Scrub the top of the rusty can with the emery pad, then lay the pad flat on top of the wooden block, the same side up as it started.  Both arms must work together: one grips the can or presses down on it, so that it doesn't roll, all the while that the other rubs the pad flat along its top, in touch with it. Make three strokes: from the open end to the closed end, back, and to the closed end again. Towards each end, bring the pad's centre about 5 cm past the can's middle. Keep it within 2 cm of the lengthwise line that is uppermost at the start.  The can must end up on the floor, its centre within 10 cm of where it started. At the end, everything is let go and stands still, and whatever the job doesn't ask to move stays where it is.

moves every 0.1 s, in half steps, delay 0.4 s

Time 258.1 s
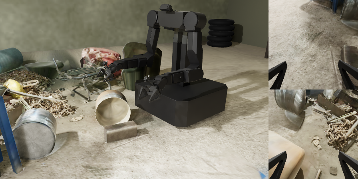C520 R430643705426553458443484580099e522619779 L511643594438554443441515579099e609619659

B520497509
B521497509
B521497509
B521497509
B521497509
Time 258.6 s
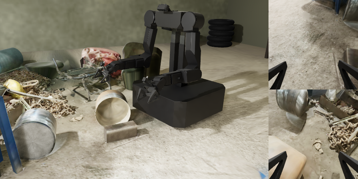C520 R425643698427553456441484579099e515619775 L508643588439554442439515578099e605619656

B520497509
B520497508
B520497508
B520497508
B520497509
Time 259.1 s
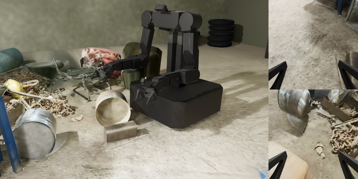C520 R421643692428553455439484578099e509619770 L506643584440554440437515576099e602619654

B521498509
B521498509
B521498509
B521497509
B516498506
